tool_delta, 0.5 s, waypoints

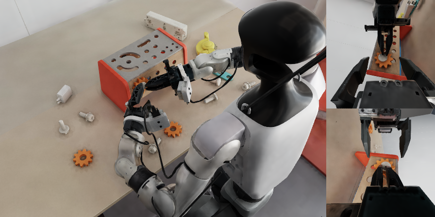R -41 660 611, -94 23 -24, -24 -97 0, 7. L -54 659 577, 20 -4 98, 24 97 -1, 71. Camera 780, 0 78 62, 100 0 0

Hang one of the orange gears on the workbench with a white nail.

R515495463506501493499 L521506473495497492501
